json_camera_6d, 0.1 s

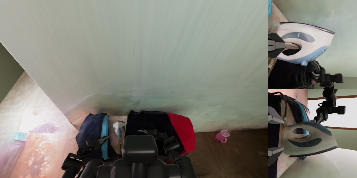R 44 386 1068, -97 -1 25, 15 -82 55, 53. L -220 402 1035, 80 -31 52, 55 72 -42, 0. Camera 1183, 1 -64 -77
{"right": {"position": [0.044, 0.386, 1.068], "rotation": [-0.201, -0.566, -0.799, 0.148, -0.824, 0.547], "gripper": 0.053}, "left": {"position": [-0.220, 0.402, 1.035], "rotation": [0.246, -0.622, -0.743, 0.553, 0.720, -0.419], "gripper": 0.000}}

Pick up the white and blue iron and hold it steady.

{"right": {"position": [0.013, 0.388, 1.070], "rotation": [-0.165, -0.523, -0.836, 0.052, -0.851, 0.522], "gripper": 0.052}, "left": {"position": [-0.222, 0.399, 1.041], "rotation": [0.250, -0.595, -0.764, 0.493, 0.757, -0.428], "gripper": 0.000}}
